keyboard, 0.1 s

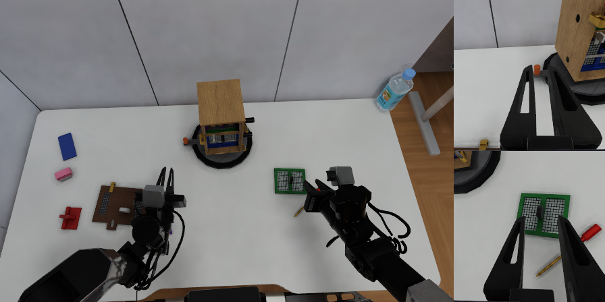R 215 747 256, -23 57 79, 96 24 11, 31. L -155 727 278, 7 5 100, 100 -1 -7, 16. Camera 879, -1 91 42, 100 1 0

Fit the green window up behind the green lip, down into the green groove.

R> a2 f4 w3 k3 l1 L> a14 r3 s8 k1 e1
